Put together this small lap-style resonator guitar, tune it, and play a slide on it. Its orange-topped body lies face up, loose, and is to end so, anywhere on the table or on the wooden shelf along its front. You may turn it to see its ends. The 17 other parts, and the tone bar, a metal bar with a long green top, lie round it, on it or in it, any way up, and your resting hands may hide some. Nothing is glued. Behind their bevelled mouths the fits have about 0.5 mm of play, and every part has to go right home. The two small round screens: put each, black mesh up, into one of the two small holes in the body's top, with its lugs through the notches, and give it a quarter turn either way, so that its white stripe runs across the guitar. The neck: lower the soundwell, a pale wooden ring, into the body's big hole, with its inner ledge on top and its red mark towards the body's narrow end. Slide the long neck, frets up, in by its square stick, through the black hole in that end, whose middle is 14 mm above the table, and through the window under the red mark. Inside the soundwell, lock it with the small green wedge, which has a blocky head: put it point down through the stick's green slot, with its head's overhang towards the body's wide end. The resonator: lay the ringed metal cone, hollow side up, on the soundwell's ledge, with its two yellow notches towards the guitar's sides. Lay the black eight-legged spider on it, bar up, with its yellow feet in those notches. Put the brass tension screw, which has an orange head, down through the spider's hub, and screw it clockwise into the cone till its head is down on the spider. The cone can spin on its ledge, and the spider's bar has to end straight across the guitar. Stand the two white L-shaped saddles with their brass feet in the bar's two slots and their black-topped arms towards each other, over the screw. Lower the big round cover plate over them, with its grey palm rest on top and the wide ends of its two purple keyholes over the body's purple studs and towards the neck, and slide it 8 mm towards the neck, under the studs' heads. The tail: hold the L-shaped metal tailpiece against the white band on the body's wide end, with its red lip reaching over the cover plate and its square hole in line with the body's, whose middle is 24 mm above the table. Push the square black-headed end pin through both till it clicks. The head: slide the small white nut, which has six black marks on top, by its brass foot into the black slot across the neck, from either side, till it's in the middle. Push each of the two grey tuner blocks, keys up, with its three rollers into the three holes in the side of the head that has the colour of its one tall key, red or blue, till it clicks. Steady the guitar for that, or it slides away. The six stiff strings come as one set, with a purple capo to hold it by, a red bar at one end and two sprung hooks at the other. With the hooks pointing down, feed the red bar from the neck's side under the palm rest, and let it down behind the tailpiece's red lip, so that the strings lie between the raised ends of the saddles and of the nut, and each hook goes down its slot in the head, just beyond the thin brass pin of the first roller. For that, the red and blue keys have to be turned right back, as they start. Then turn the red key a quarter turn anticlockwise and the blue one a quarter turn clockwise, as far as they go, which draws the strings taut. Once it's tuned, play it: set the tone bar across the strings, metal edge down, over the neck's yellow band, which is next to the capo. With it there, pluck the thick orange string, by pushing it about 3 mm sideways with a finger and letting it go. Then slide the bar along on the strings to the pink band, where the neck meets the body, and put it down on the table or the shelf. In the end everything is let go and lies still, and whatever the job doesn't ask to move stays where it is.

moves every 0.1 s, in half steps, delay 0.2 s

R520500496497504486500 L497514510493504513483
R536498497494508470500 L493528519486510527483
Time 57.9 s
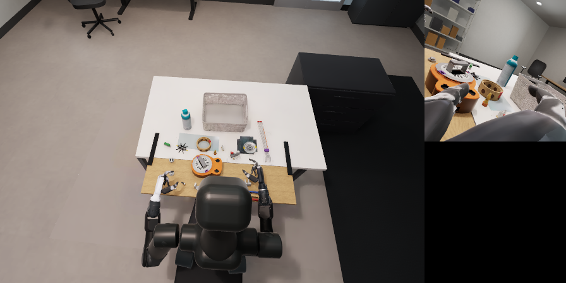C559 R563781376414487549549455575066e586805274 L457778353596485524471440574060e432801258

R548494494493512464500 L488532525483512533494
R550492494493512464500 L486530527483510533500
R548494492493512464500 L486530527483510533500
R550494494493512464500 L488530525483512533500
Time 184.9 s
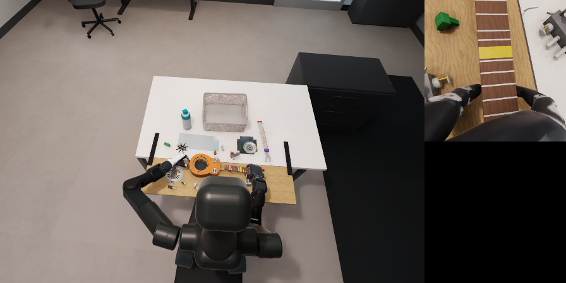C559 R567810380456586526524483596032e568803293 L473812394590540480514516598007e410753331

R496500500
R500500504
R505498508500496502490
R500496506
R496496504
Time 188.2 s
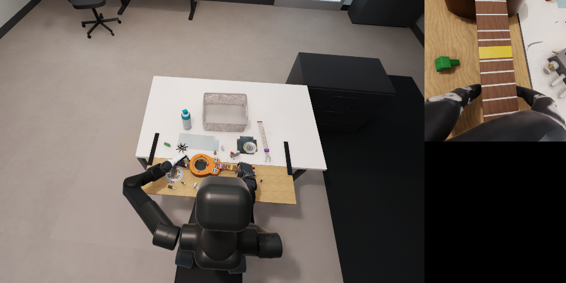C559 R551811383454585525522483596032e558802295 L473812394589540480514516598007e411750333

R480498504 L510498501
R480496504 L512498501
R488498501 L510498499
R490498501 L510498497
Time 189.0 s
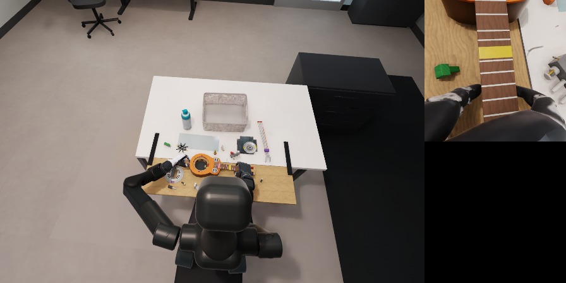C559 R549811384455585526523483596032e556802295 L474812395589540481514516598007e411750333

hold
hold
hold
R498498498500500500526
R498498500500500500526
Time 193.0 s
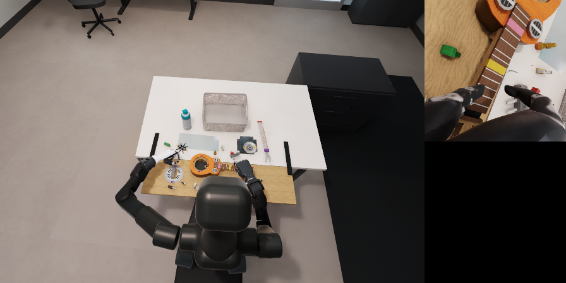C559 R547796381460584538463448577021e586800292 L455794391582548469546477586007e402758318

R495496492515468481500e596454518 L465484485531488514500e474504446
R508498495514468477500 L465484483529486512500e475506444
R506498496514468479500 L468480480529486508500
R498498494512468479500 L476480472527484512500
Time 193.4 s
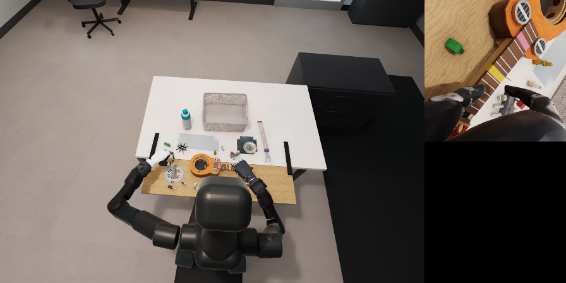C559 R545795379462584539441446560021e600794294 L449789389579560490541460582007e396758307

R498500494510468479500e565438535 L483476467525480514500
R496498496508468479500e568428543 L485478469519476515500
R506500498508468475500 L484484473513474515500
R502498500508468475500 L484488479511470515500
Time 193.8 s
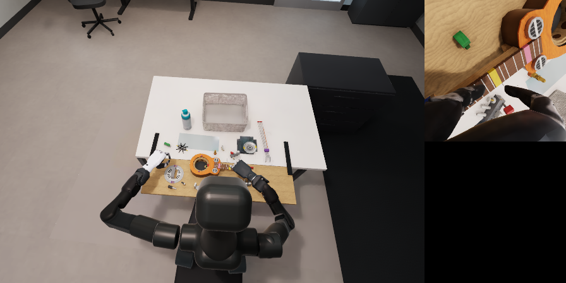C559 R543796377465586537422451540021e610785300 L445783385573567514533447578007e391756298

R498502496506468473500 L484488481509468513500
R498502496502468474500e537396563 L488488481505468514500
R498500498500468474500e525392566 L489488483505468514500
R500502502500472470500 L493486487505470512500e604704444
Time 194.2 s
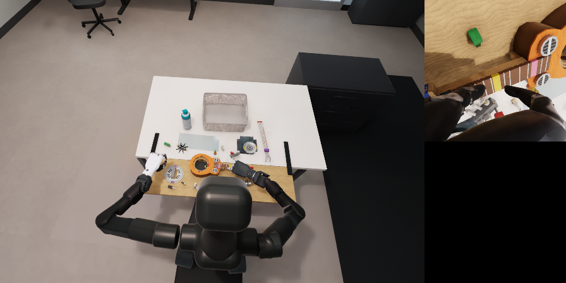C559 R542798375470590531409463518021e618769310 L441780383559573535520445581007e393761291

R496504502498474470500 L479494484504458500500
R490512497491474469500 L487504485501472492500
R488518497489478467500e462400573 L505502492501492490500e556558494
R484520499488484471500 Le538536499
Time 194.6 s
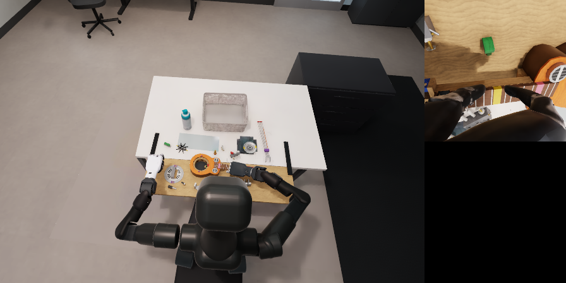C559 R541802373484596522401483503021e618752322 L440778381544576548510443582007e405783286

R478520500488490475500
R480522498488492481500
R483522493491494489500e460470531 Le528524504
R490518497496498494500 Le539532505
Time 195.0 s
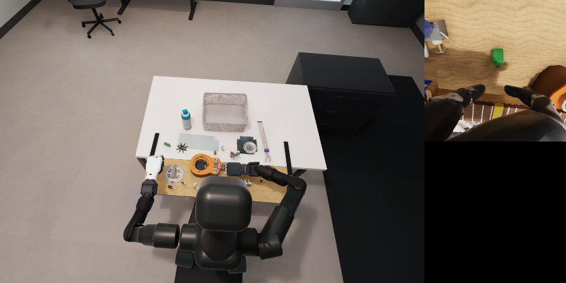C559 R540807373500599512400501497021e611741331 L439777380545575548508443582007e412790285

R492516499498500496500
R494516496
R494518494496500498500e477482516 Le537526509
R496520494494500498500e473474518 Le547532510
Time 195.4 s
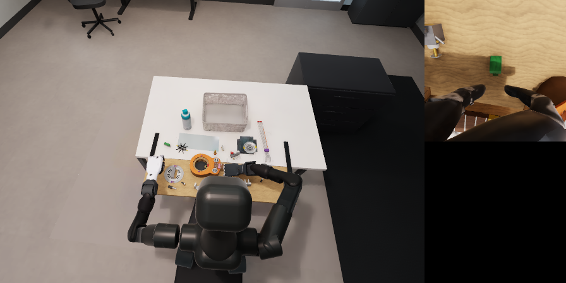C559 R539810373504599510400504496021e606738335 L440778380546575548508443582007e416793285

R496516498498498494500
R492506503
R492502499 L496502500
R498504496e491490507 Le525514508
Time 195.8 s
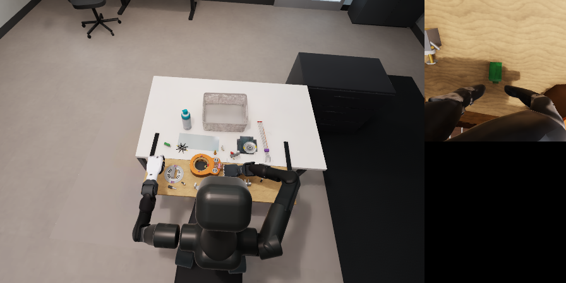C559 R538813372505600508400506497021e604735337 L440777380546574548508442581007e420796286

R498502496e491488507 Le523514506
R496500498
R494500498
R498502496
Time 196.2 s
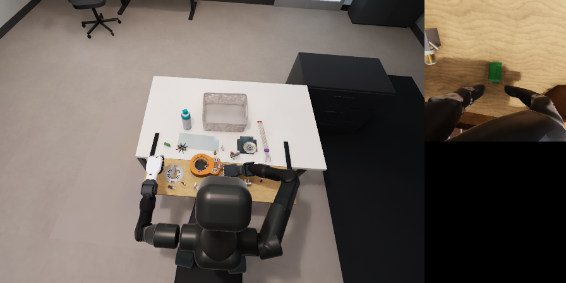C559 R539814372506599508400506497021e603734338 L440777380545575548508443582007e421797286

hold
hold
hold
hold
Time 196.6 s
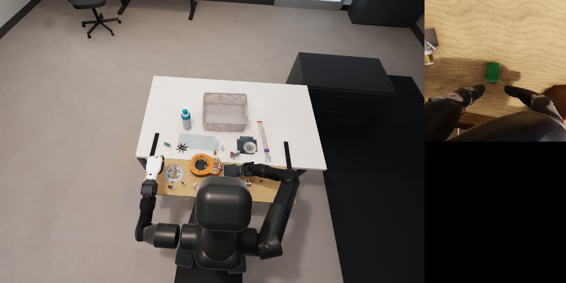C559 R538814372506600508400506497021e602734338 L440777380545575548508443582007e422797286

hold
R500506500
R500512500498502502500
R502516500
R502514498e485488509
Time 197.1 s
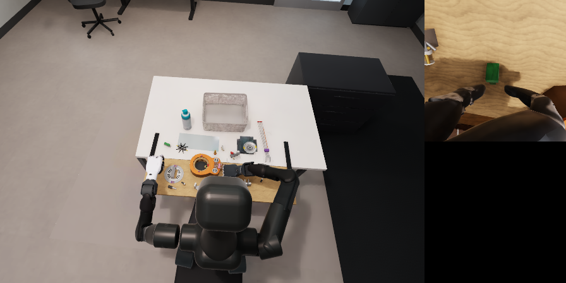C559 R538814372505600508400505497021e602734338 L440777380545575548508443582007e422797286

R502514498e481484512
R502514502
R498510504
R498512502
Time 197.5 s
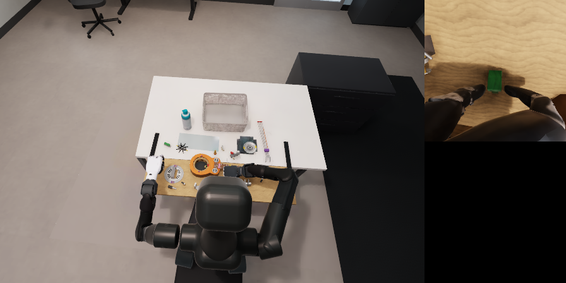C559 R539817371505600506400505498021e600734339 L440777380545575548508443582007e422797286

R500516500e485496507
R502516500e483496507
R502516498
R500500500
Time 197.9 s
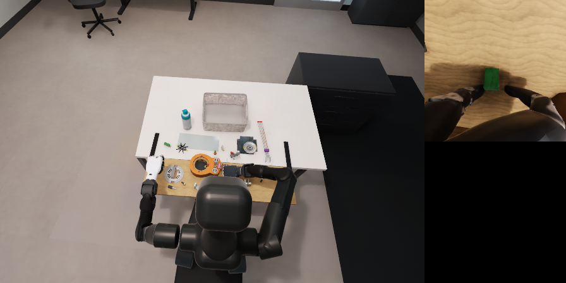C559 R538819372504600507400504498021e598734340 L440777380545575548508443582007e422797286

R500500500
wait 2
R502500494
R503498490
R505498492
R506500496
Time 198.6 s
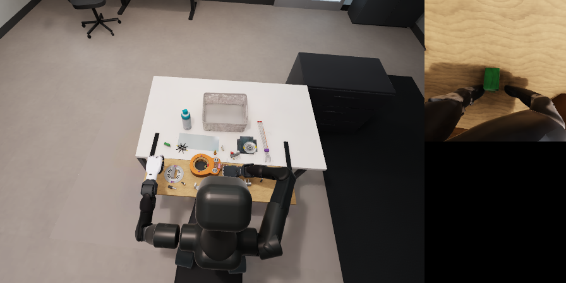C559 R538819372504600507400504497021e597733340 L440777380545575548508443582007e422797286

R506500502
R504500502
R504500502
R504500502
R504500502
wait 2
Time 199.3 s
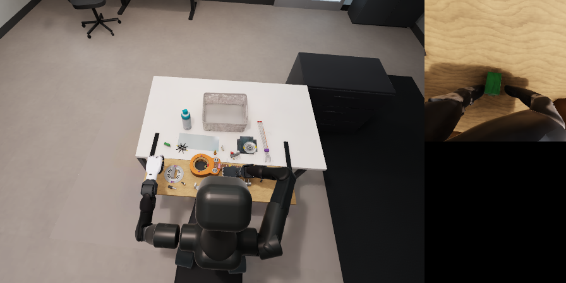C559 R538819371504600507400505497021e597733340 L440777380545575548508443582007e422797286

R500500500502500500480
R500500500502500500480
R500500498500500500493
R500500500500500500493
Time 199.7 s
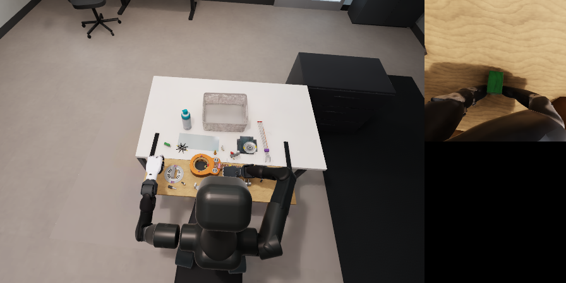C559 R538819371504600507400505498011e598733340 L440777380545575548508443582007e422797286

R500500500500500500493
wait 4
R500486500
R498474500
R498466502
R498464502
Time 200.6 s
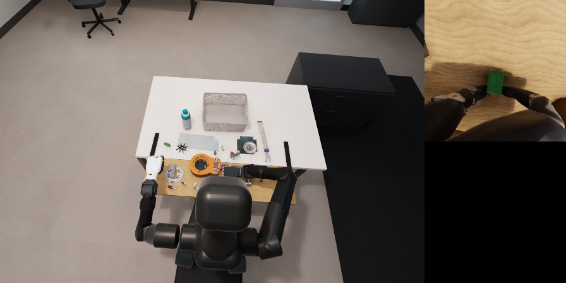C559 R538818371505600507400505498011e598732340 L440777380545575548508443582007e422797286

R498476502
R498488502e492484503
Re492488505
hold
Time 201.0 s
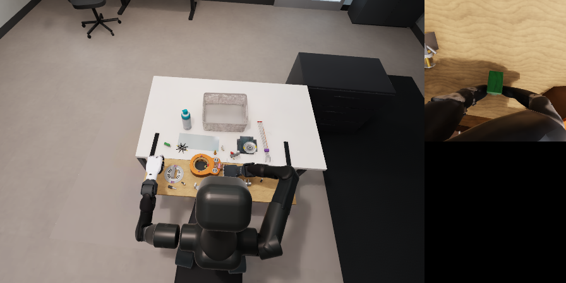C559 R538813371505600507400505498011e599728340 L440777380545575548508443582007e422797286

R496498500
R496498500
hold
hold
hold
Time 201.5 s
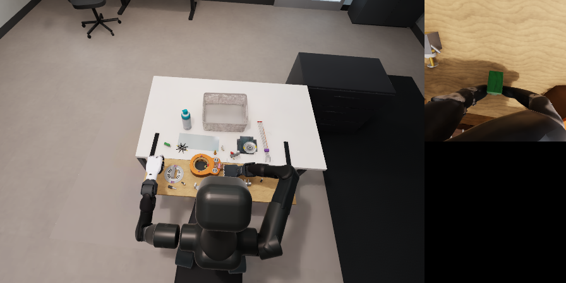C559 R539813371505600507400505498011e598727340 L440777380545575548508443582007e422797286

hold
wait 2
R494492500503510512493 L526502494504504500532
R488484501508522523493 L551502490508506501532
R494486496508524525493 L573504486510510499516
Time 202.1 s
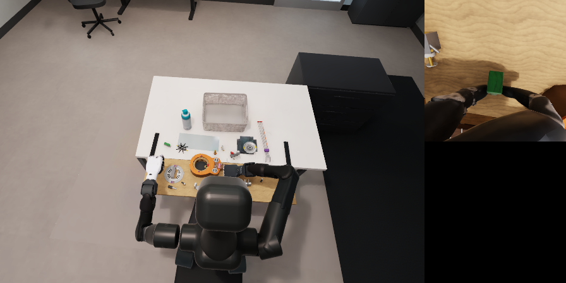C559 R537812372502600509400502500011e600728339 L440777380545575549508442581020e424798286

R501492492506520522494 L579506484512512497505e565534489
R502492494503518518494 L569508484510510499500e565532487
R500490496503516518494 L571506482510508497500
R498490498506518520494 L573504482512510497500
